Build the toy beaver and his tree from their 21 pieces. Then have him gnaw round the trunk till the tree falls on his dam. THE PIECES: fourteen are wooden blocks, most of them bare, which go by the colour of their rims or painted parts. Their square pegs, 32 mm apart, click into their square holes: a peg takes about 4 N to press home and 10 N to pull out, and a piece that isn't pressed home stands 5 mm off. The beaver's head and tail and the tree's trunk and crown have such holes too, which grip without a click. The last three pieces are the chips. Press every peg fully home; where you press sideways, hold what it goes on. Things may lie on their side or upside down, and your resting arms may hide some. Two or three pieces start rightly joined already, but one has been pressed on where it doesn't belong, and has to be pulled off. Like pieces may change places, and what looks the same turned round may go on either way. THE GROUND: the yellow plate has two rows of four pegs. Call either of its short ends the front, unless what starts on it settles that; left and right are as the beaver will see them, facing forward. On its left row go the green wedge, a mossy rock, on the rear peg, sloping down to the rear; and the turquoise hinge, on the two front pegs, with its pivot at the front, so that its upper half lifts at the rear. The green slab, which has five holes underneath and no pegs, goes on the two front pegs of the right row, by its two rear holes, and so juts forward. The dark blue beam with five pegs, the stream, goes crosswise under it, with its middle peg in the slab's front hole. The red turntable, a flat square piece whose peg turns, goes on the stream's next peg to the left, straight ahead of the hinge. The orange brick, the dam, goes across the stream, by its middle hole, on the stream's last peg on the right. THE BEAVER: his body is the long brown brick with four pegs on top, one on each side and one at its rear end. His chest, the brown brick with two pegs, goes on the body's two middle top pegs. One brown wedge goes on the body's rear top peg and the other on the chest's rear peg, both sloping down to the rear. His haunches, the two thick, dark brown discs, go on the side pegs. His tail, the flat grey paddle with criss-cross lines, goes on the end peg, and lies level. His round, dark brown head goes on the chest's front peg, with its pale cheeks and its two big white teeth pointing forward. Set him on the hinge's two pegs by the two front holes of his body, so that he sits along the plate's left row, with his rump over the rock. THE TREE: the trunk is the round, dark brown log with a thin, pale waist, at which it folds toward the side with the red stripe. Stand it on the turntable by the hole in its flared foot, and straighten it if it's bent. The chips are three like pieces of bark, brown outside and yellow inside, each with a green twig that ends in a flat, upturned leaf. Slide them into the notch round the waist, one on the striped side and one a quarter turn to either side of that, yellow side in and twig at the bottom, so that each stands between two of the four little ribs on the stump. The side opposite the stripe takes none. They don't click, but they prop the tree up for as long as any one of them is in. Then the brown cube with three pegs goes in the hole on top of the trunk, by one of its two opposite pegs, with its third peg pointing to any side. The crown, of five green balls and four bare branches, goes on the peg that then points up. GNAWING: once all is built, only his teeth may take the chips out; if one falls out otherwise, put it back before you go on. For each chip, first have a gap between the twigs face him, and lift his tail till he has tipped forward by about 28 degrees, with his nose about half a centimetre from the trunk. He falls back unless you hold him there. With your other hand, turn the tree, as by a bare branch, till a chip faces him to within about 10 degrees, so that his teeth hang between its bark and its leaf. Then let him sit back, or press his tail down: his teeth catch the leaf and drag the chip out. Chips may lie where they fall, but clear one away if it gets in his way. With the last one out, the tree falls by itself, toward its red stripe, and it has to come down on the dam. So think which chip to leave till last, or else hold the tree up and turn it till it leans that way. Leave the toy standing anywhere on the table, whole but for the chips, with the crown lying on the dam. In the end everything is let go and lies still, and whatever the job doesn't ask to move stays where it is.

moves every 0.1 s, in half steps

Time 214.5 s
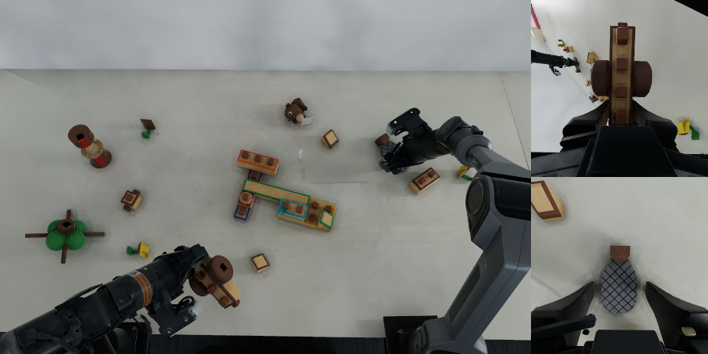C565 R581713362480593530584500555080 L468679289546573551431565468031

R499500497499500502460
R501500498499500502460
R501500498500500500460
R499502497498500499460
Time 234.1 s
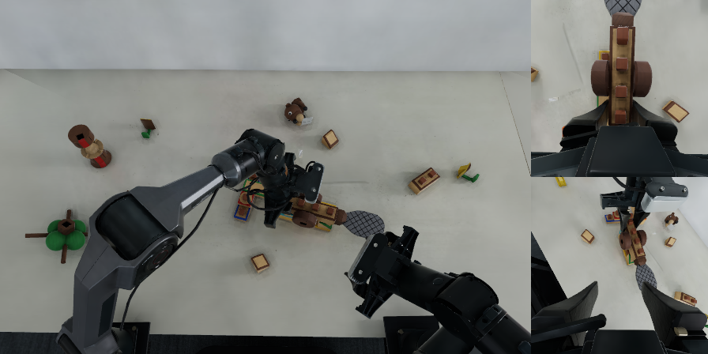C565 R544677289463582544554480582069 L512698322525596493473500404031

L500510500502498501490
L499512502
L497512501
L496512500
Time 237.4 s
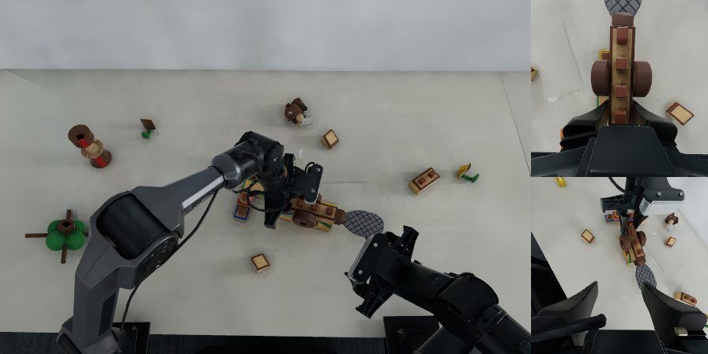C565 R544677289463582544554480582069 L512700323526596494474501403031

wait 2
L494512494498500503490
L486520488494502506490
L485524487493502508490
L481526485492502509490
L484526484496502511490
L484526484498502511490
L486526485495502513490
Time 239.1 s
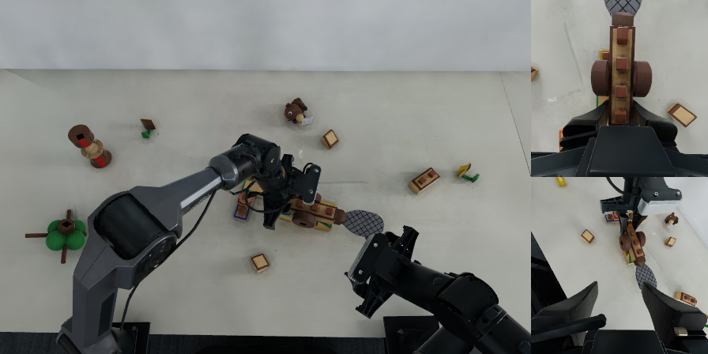C565 R544677289463582544554480582069 L512701323528596495474502403031

L484524484498502520490
L483524486490500517490
L483524490484500512490
L483526490483500506490
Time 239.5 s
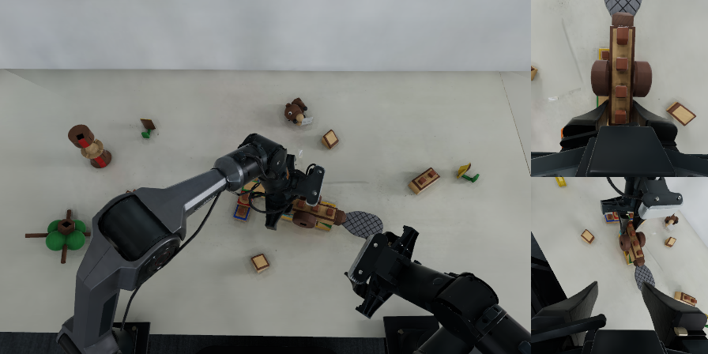C565 R544677289463582544554480582069 L512701323524597496474502403031

L484528488485502503490
L486528485489502503490
L488528484495504504490
L496514491499502502490
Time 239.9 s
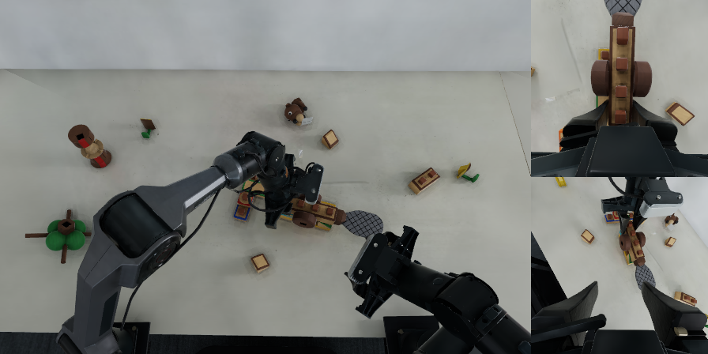C565 R544677289463582544554480582069 L512701323525597494475500403031

L502500497501502498490
L502494501
L502494501
L502494501
L500494500
L500494500
L502494501
L502494501
L502494501
L502496501
L502496501
L502496501
L502496501
L502496501
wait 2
R503498511496510500487 L502498501501500498515
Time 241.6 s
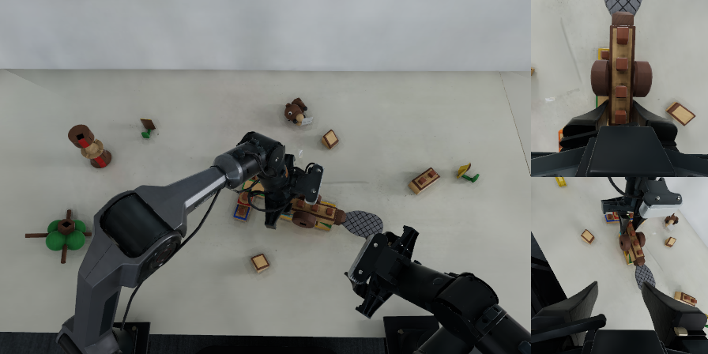C565 R544676290463582544554480582066 L512701323525597494474500403032

R506494522492522502487 L502498501501500498515
R515492546484544504493 L495480501501500498512
R526494563476560505500 L485462503
R541498586469580505500 L474424501503494499500
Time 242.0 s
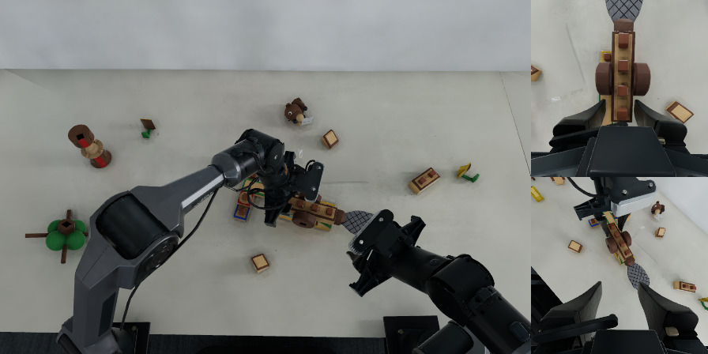C565 R546674298471584546574489567056 L512697324526596495474502404045

R552502599466594506500 L465396501504490498500
R567512608468604507500 L451366493510478494500
R578520609468608507500 L439348486515468490500
R591532606471608506500 L425346473517460487500
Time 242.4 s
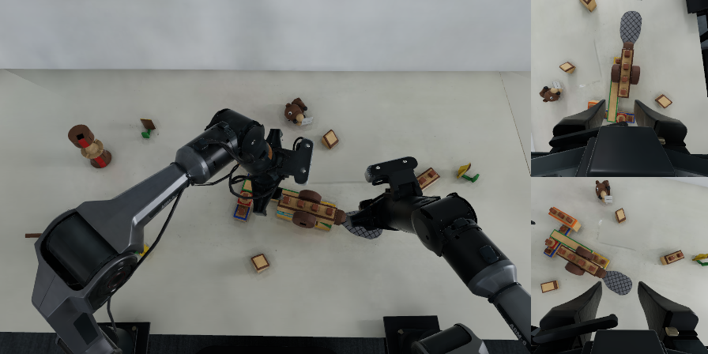C565 R555675316492591541599502515056 L506673324532594507485513402045

R600540604473608507500 L414354462516456484500
R614552595478610506500 L404368450514452483500
R624562590479610504500 L399376442516448479500
R626572575482604503500 L393388434517446475500
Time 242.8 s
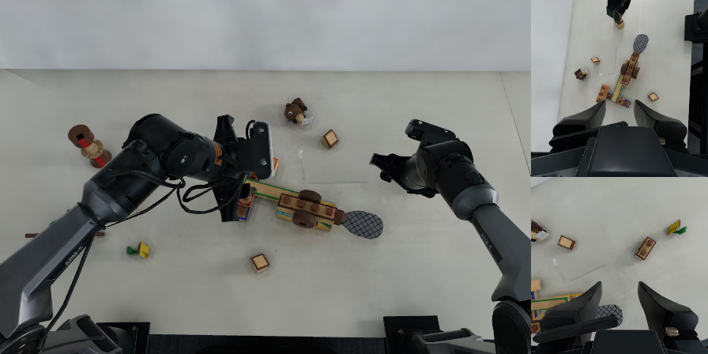C565 R573683334510595530589505454056 L491647316539588528512525404045

R625578563483596502500 L385394427517444471500
R605578542488576500500 L384412424515446465500
R586576527489558498500 L385426422515446462500
R555564513492534498500 L400450429513454466500
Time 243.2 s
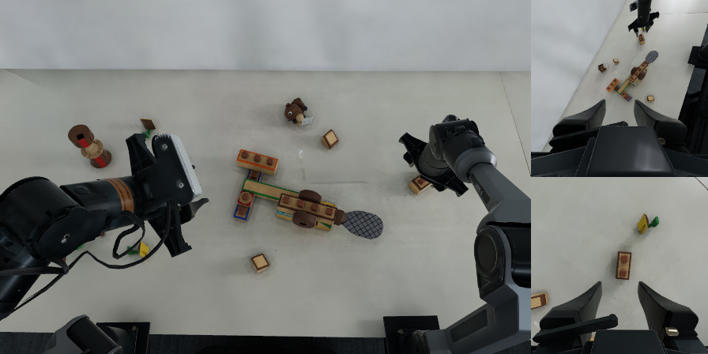C565 R589695341519597517561502421056 L473629303545574550544530416045

R532552512497516498500 L417468440511460469500
R515532506 L441486459507470476500
R508518502 L458498473503478483500
R505510499 L476504489499486490500
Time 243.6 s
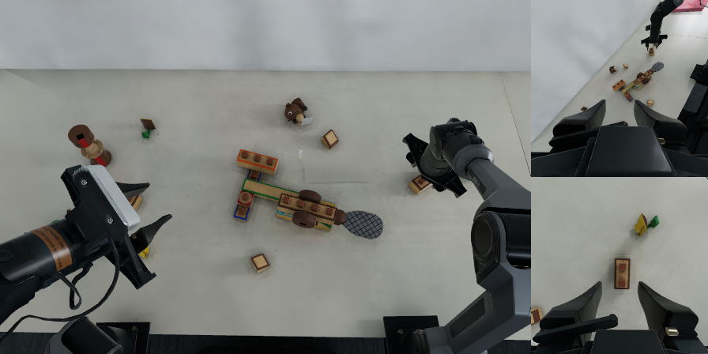C565 R591699343520597517558502418056 L462623295546564562560529426045

R505510496 L491510499499492495500
R505510496 L498514503497496498500
R505508496 L501514503
R502506497 L501512503
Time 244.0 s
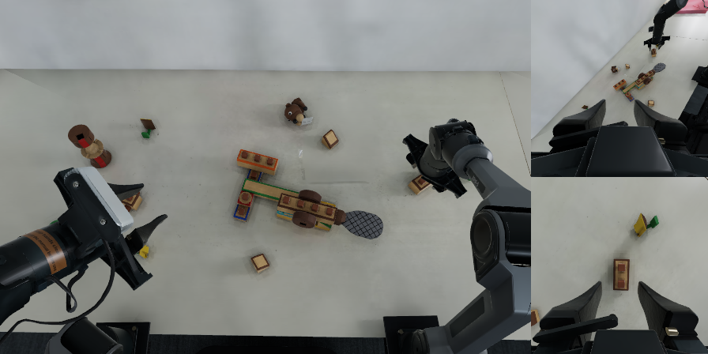C565 R592700343520597516558501419056 L461623295545564563562528427045

R502504497 L503512502
L503510502
L502504501
hold
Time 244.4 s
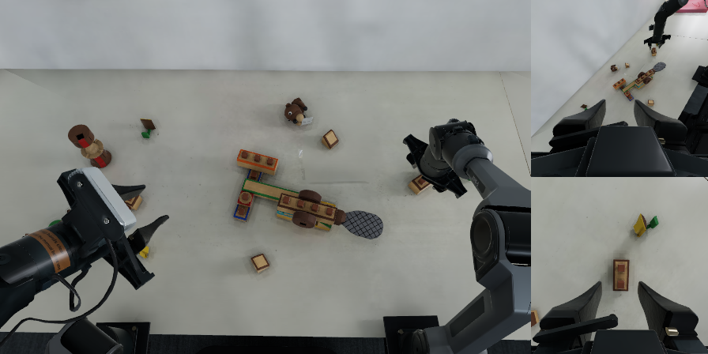C565 R592700343521597516558501419056 L461625295545564562563527427045

hold
hold
hold
hold
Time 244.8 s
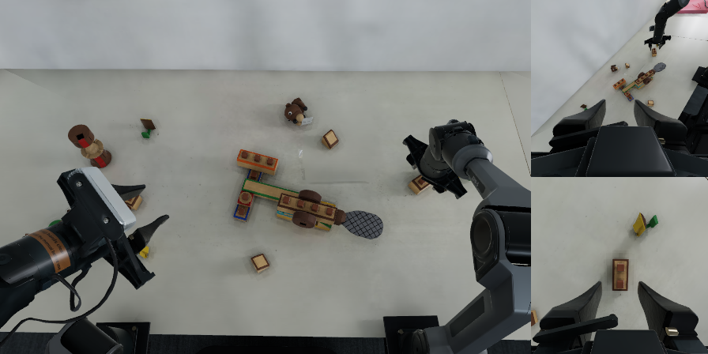C565 R592700342521597515558501419056 L461625295545564562563527427045

hold
R503510502
R507522504
R509532505
R508538507
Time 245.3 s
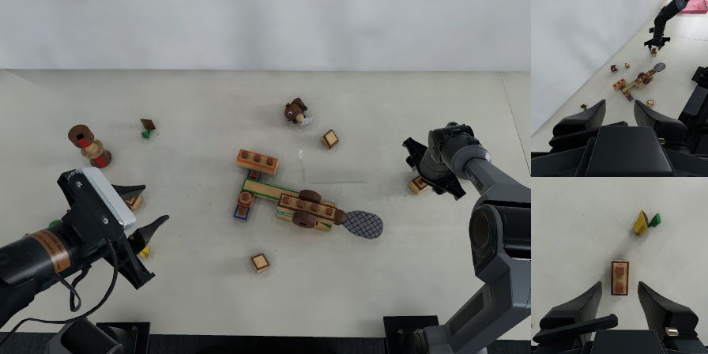C565 R593704343521597515558500419056 L461625295545564562563527427045

R508536507
R508532507
R506524506
R504518505
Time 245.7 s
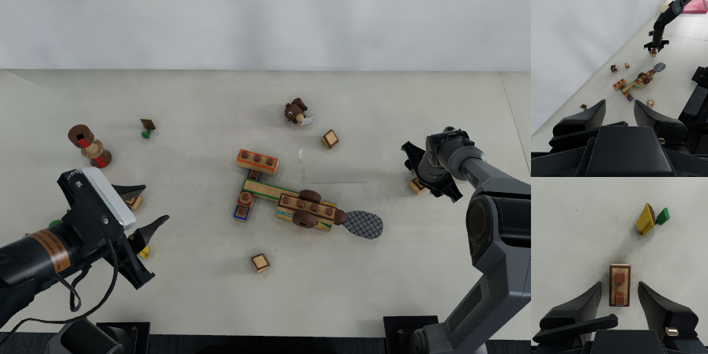C565 R594709344521597515558500419056 L461625295545564562563527427045

R501510503
R501504503
hold
hold
hold
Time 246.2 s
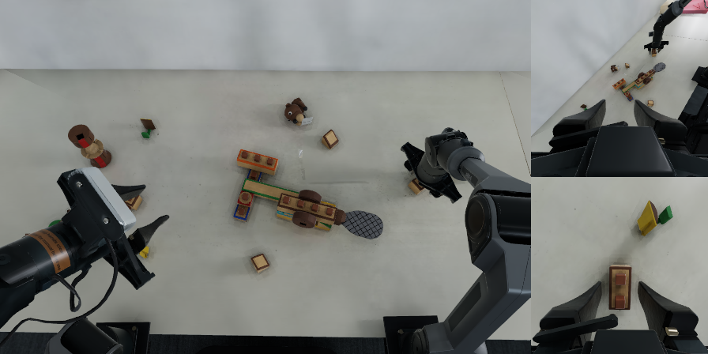C565 R594710344521597515558500419056 L461625295545564562563527427045

R500500500500500500460
R500500500500500500460
R500500500500500500460
R500500500500500500470
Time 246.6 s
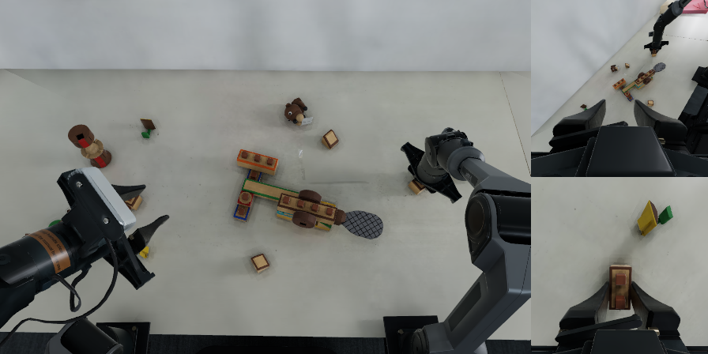C565 R594710344521597515558500419031 L461625295545564562563527427045

R500500500500500500470
R500500500500500500470
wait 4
R500480500
R500460500
R474432501497478501490
R447406504496456500490
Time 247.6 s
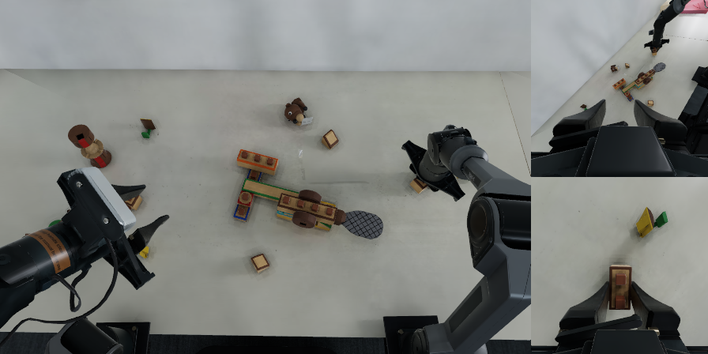C565 R594705343520597515562499422031 L461625295545564562563527427045

R407402504493424500490
R377410501490402501490
R362422492489388503490
R358430485491384504490
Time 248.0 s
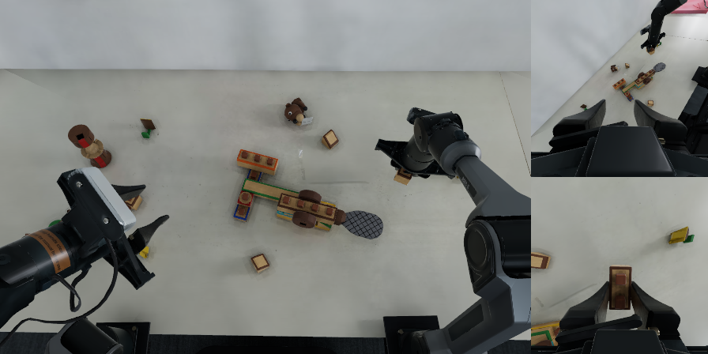C565 R576693344511598517593496464031 L461625295545564562563527427045

R360436475495382504490
R361438469497382505490
R363440461499382506490
R365442454501380505490
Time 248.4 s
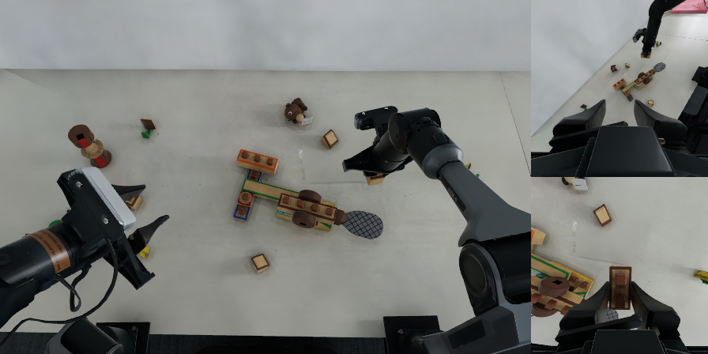C565 R555685339497599516596498529031 L461625295545564562563527427045

R368446445505380507490
R369448439507380508490
R377456434507386511490
R381462429507390511490
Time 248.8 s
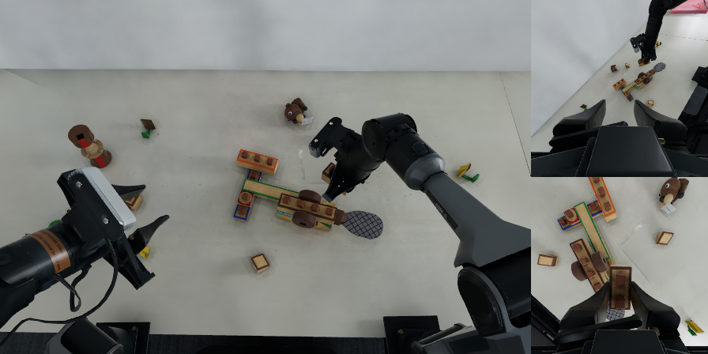C565 R536680330484598512558500581031 L461625295545564562563527427045

R405490436506414510490
R424514444505436507490
R451528460501464505490
R469532478501482505490
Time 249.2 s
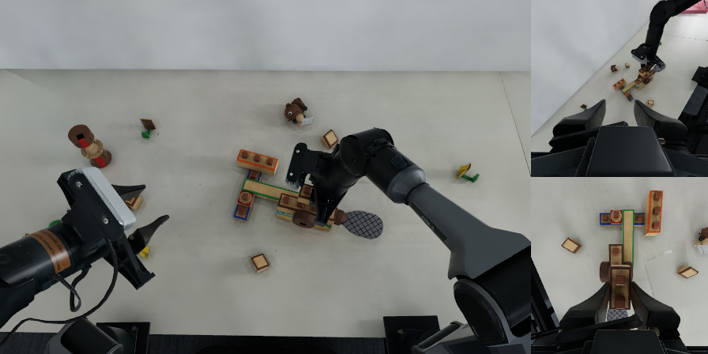C565 R525683322478597506528501596031 L461625295545564562563527427045

R480520491501492505490
R484510495
R489502496
R489498496
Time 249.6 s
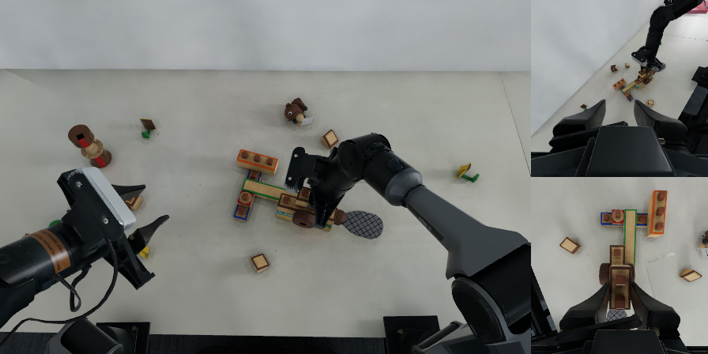C565 R525685322477597506527500596031 L461625295545564562563527427045

R490498494
R490498494
R491498495
R493498496
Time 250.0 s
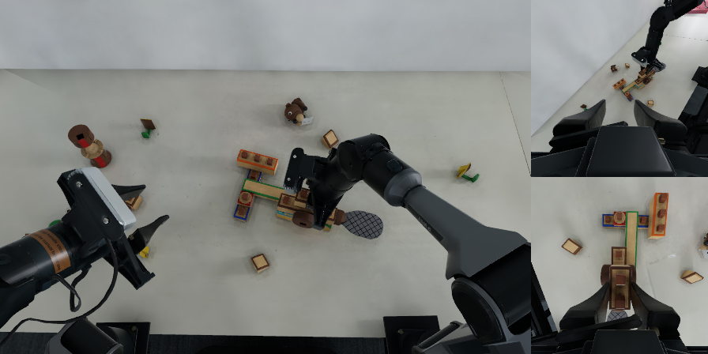C565 R524685321476597506526501597031 L461625295545564562563527427045

R497498498
hold
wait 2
R500504500502500501490
R501508498502500504490
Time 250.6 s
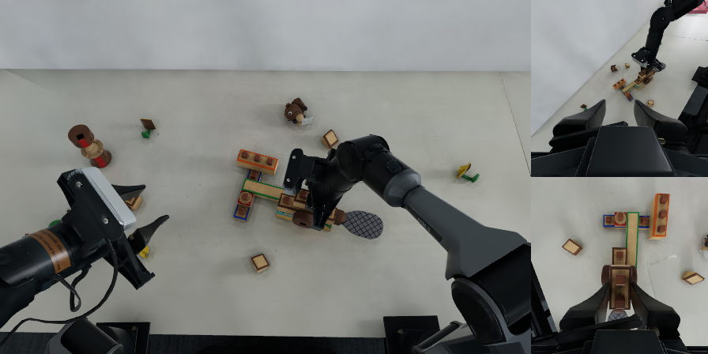C565 R523685321476597506526501597031 L461625295545564562563527427045

R499508497
R498504499
hold
R501496503
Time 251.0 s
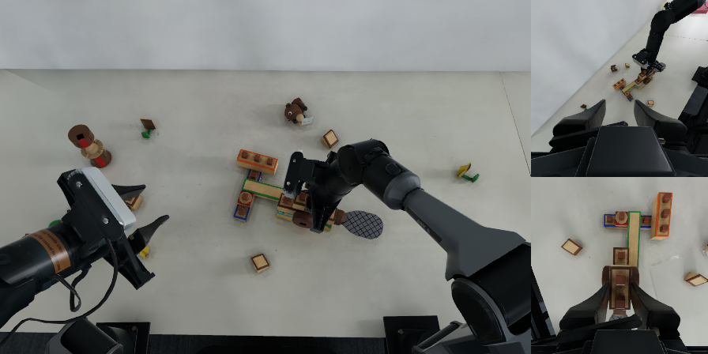C565 R523687320475597506526501597031 L461625295545564562563527427045

R502496501
R502496501
hold
hold
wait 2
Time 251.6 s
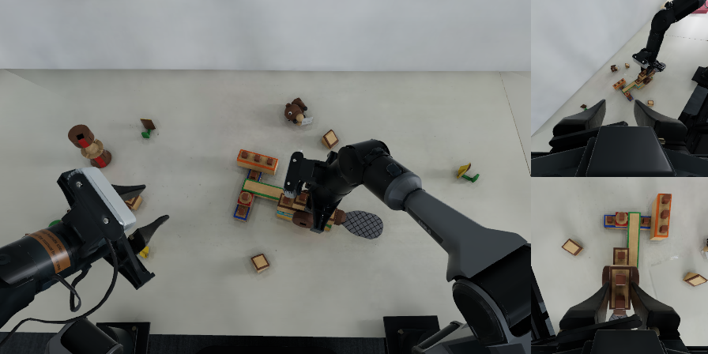C565 R523687320475596506525500597031 L461625295545564562563527427045

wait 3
R502502501
hold
R502504501
R502506501
R502508501
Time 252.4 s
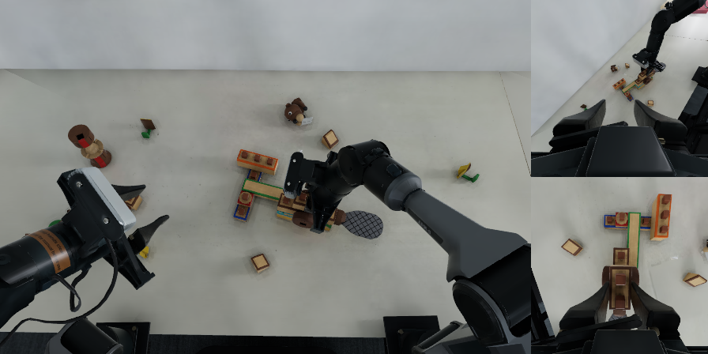C565 R523687320474596507525500597031 L461625295545564562563527427045

R502508501
R502510501
R502512501
R500514500
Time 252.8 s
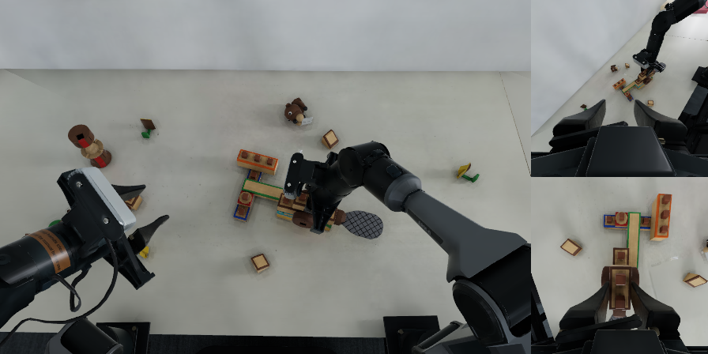C565 R523687320474596507525500597031 L461625295545564562563527427045

R500512500
R501510498
R501510498
R501510498
R501510498
R501508498
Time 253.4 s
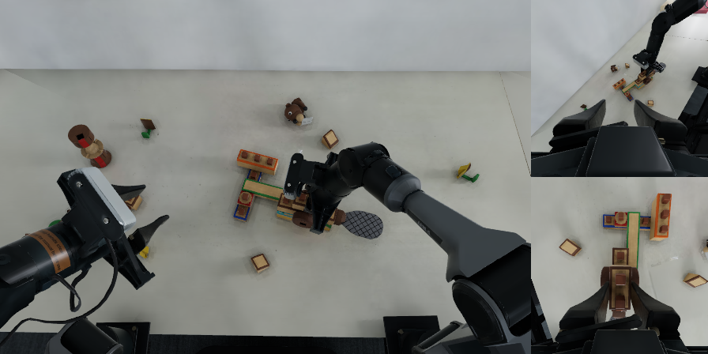C565 R523688321474596508525499597031 L461625295545564562563527427045

R501508498
R501504498
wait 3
R505510491495500497490
R511520485491500495490
R513526482490500494490
R514530480490500494490
R515532478493500496490
